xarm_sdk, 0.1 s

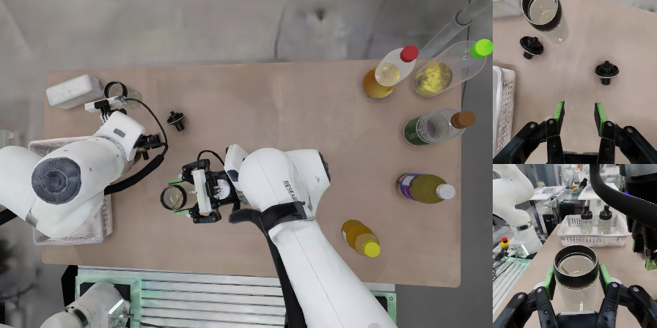R 382 51 168, -20 95 -24, 98 21 0, 62. L 517 151 123, 26 8 -96, 22 -98 -3, 45. Camera 449 -206 852, 1 14 -99, 0 -99 -14
right.set_servo_cartesian([382.2, 51.0, 167.8, 179.5, -76.0, 102.5])
right.set_gripper_position(647)
left.set_servo_cartesian([517.2, 151.0, 122.7, -178.4, -15.5, 12.3])
left.set_gripper_position(467)

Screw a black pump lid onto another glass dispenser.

right.set_servo_cartesian([380.9, 51.6, 154.9, 179.5, -76.1, 102.5])
right.set_gripper_position(235)
left.set_servo_cartesian([529.4, 136.3, 115.1, -178.9, -17.1, 15.4])
